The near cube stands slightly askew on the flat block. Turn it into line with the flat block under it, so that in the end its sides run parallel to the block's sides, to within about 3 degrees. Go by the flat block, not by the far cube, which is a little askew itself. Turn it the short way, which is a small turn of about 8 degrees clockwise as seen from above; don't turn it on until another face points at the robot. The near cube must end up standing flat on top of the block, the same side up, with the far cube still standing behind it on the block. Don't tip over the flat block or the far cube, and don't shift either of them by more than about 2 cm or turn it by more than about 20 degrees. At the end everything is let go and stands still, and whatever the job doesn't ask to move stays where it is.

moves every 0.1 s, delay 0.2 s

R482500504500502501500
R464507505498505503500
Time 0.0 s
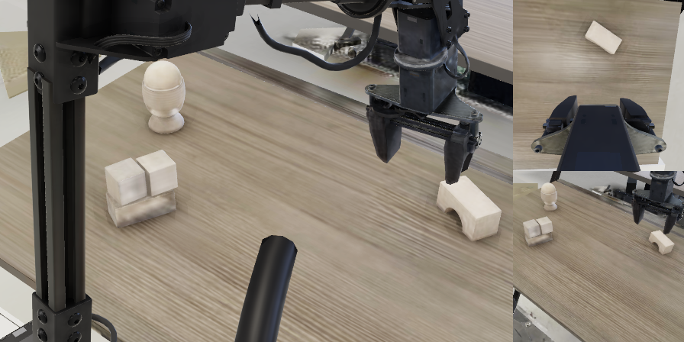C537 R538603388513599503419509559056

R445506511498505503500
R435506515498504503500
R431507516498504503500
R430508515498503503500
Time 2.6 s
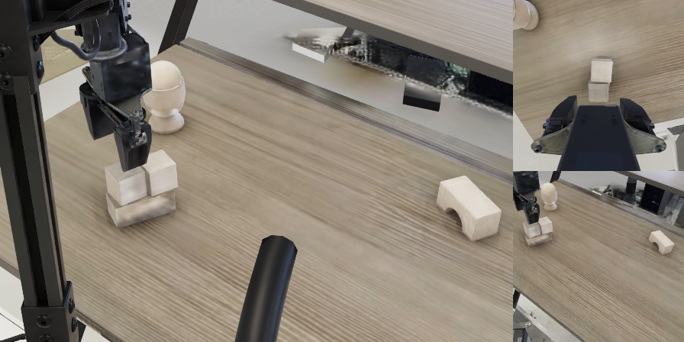C537 R470612406500600501442499581056

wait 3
R501511500
R501520501
R501524499
R501523498
R501518498
R501513499
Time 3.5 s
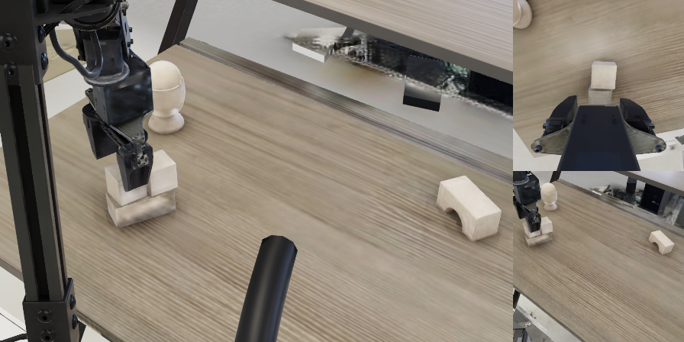C537 R470619406500600502441498581056

R501507499
R502503499
hold
hold
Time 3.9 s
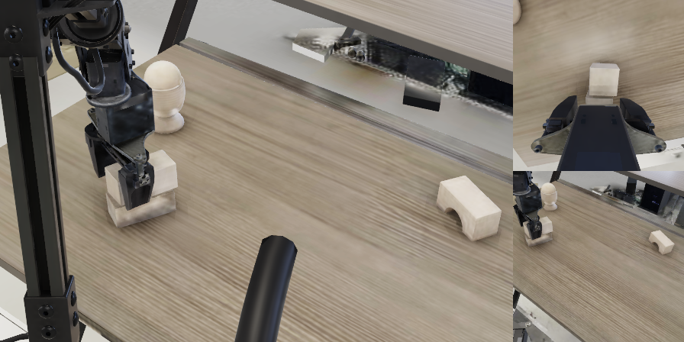C537 R470623406499600501441499581056

R501500500500501499460
R501500500500501499460
R501500500500500500460
R501500500500500500472
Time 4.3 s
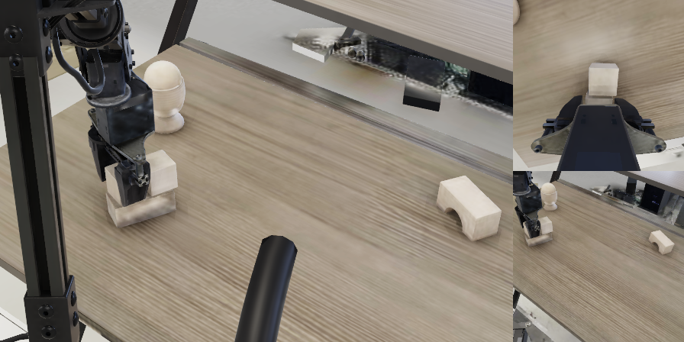C537 R470623406500600501442499582036

R501500500500500500472
R501500500500500500472
R500500499500503500490
R500500499500507500490
R500500499500508500490
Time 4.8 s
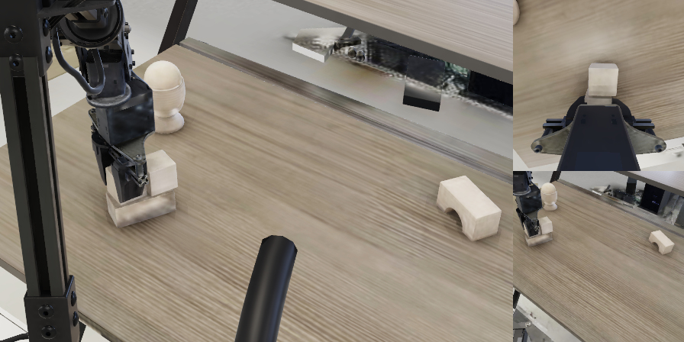C537 R470623406500600501444499583029

R500499498500508500490
R500500499499505500490
hold
hold
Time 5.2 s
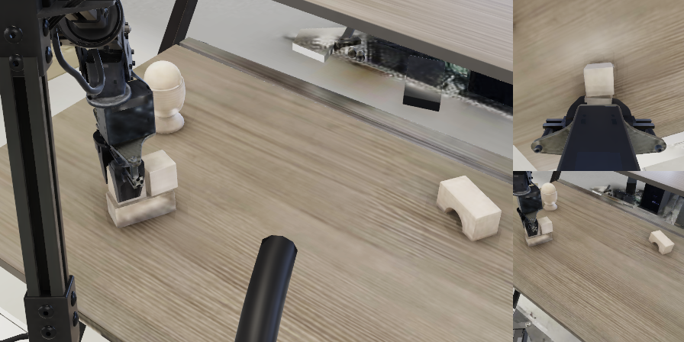C537 R470623406499600502452498588029

hold
R500499499500500500528
R500499499500500500528
R500500499500500500523
R500500499500500500505
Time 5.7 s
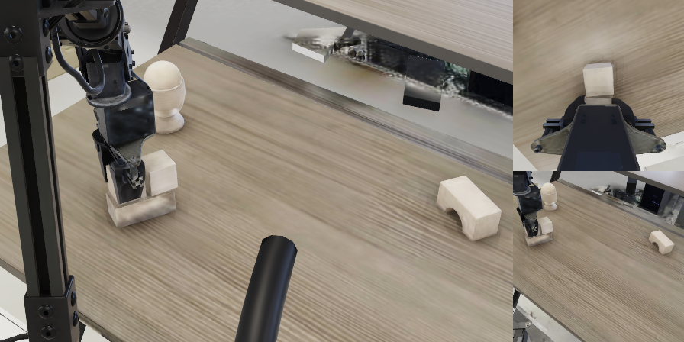C537 R470623406499600502453498588042

hold
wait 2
R500487500
R500474500
R500462501
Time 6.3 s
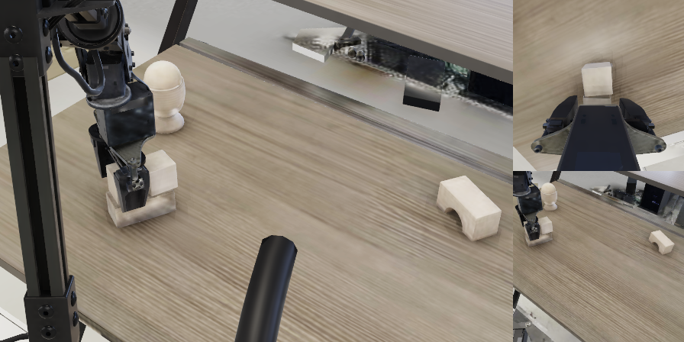C537 R470623405500600500453500588055

R500452504
R500468504
R500486504
R500496502
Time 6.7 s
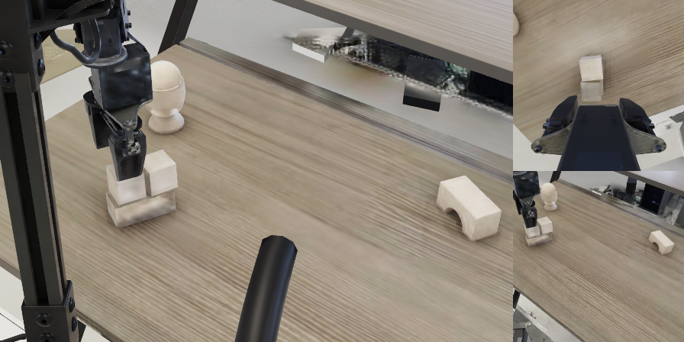C537 R470611404500600498453502588055

R499498501
R500498501
R500498502
R500498502
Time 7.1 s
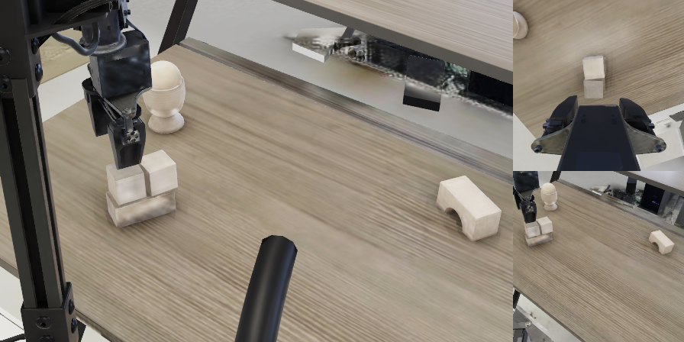C537 R470610404500600499453501588055

R499498501
R499498501
R500498501
R500498502
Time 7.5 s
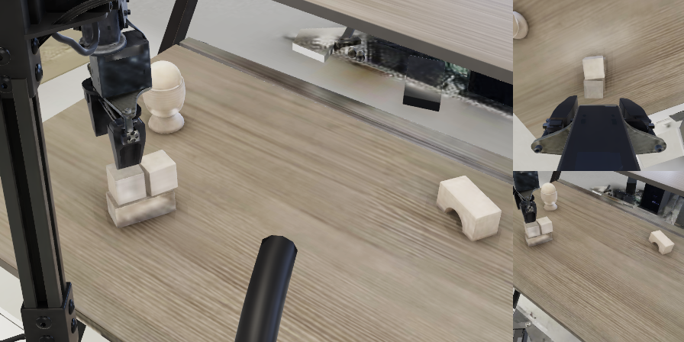C537 R470610404500600499453501588055

R499498501
R499498501
R500497502
R500498502
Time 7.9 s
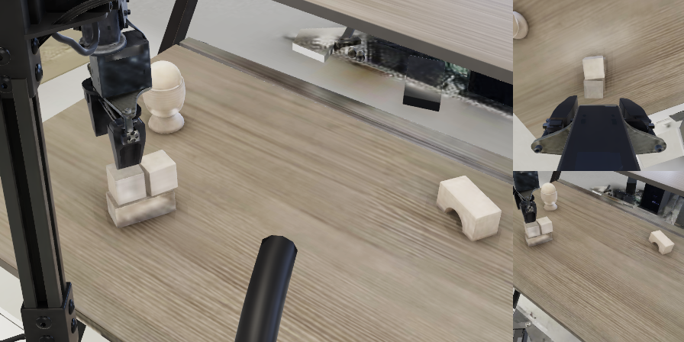C537 R470610404500600499453501588055

R499498501
R500498501
R500497502
R500498502
R499498501
R500498501
R500497502
R499498501
R499498501
done
